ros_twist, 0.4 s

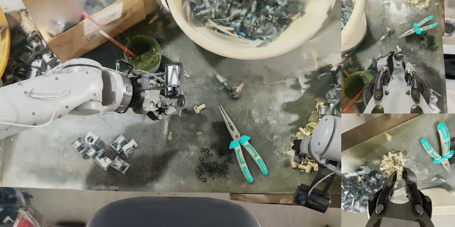R 304 -303 75, 0 0 -100, 27 96 0, 14. L 407 -8 93, 6 -76 -64, -100 -8 0, 19. Camera 193 -2 1144, 17 1 -98, 5 -100 0

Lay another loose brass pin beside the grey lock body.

right_twist: {linear: {x: 0.033, y: 0.173, z: -0.010}, angular: {x: 0.01, y: 0.00, z: -0.51}}
right_gripper: {position: 0.000}
left_twist: {linear: {x: 0.003, y: 0.007, z: -0.004}, angular: {x: 0.00, y: 0.00, z: 0.00}}
left_gripper: {position: 0.000}
